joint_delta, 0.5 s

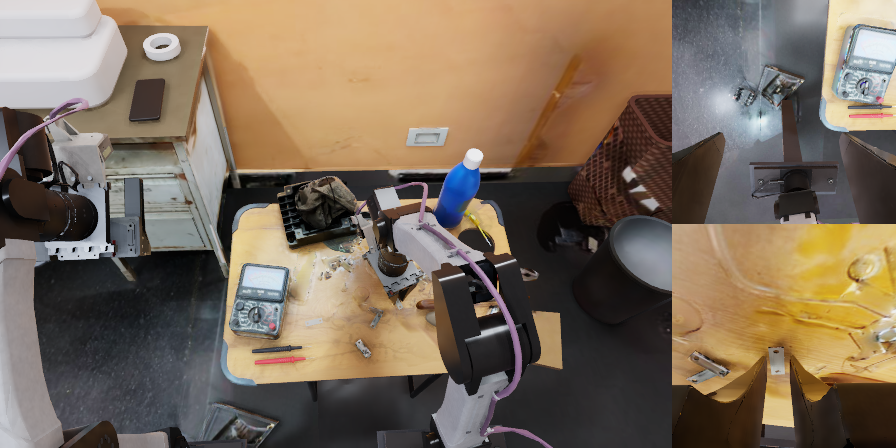R joints 12 108 69 -50 0 -10, 290 -175 13, 0 -1 -100, 38 -92 1, 17. L joints 10 87 111 -88 6 9, 278 267 304, 46 -3 -89, -1 -100 3, 87. Camera -7 -30 847, 49 -3 -87, -5 -100 1

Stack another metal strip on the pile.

R520442535439500499483
